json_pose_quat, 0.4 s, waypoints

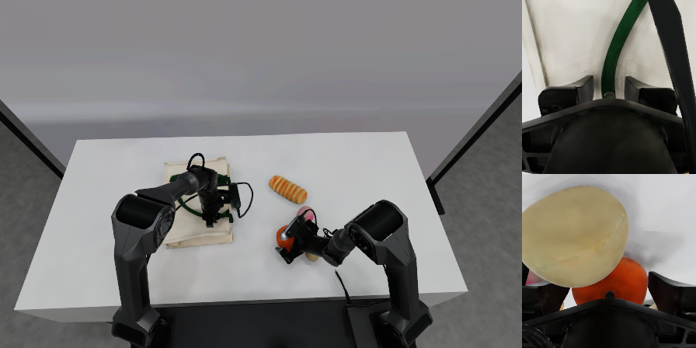R 282 -69 26, 44 46 -77, -73 68 -1, 99. L 350 178 71, -1 1 -100, 100 2 -1, 34. Camera -85 32 987, 54 -1 -84, -2 -100 0
{"right": {"position": [0.282, -0.069, 0.026], "rotation": [0.314, -0.375, 0.862, 0.133], "gripper": 0.099}, "left": {"position": [0.350, 0.178, 0.071], "rotation": [0.008, -0.699, -0.715, 0.002], "gripper": 0.034}}

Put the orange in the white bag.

{"right": {"rotation": [0.315, -0.375, 0.862, 0.133], "gripper": 0.065}, "left": {"position": [0.347, 0.181, 0.066], "rotation": [0.010, -0.697, -0.717, 0.004], "gripper": 0.000}}
